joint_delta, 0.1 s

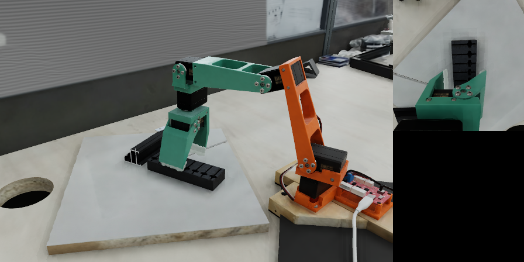R joints 21 15 -20 88 100, 178 -51 46, 1 -3 -100, 33 94 -2, 45. Camera 53 400 298, 22 -88 -42, -97 -23 -1

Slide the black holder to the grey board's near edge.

R499500563438498501
